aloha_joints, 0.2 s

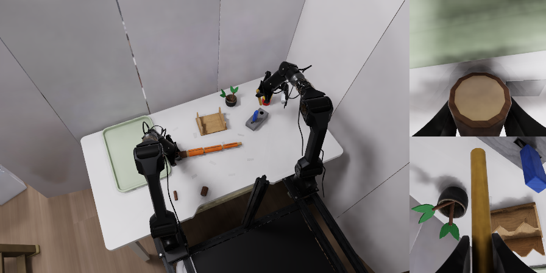R joints -11 106 -84 25 58 96, 431 -310 187, 32 30 -90, -86 49 -14, 15. L joints -11 126 -73 -37 48 -64, 355 140 18, -8 -45 -89, 99 -17 -1, 34. Camera -333 279 1292, 49 -20 -85, -38 -92 -1
[-0.186, 2.191, -1.266, -0.653, 0.834, -1.108, 0.34, -0.189, 1.854, -1.469, 0.435, 1.011, 1.679, 0.15]

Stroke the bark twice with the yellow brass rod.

[-0.192, 2.193, -1.272, -0.645, 0.844, -1.109, 0.23, -0.249, 1.907, -1.494, 0.468, 1.058, 1.752, 0.00]
